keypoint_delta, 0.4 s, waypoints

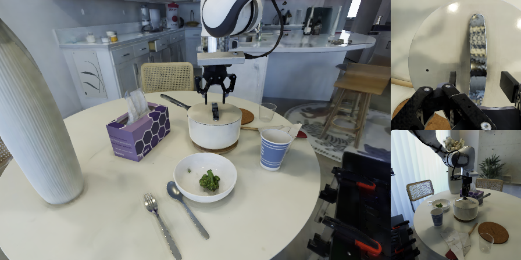R 66 267 667, 2 100 -2, -100 2 1, 56. Camera 435, -1 50 87, 100 2 0

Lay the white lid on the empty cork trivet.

R503514497491502506500499504
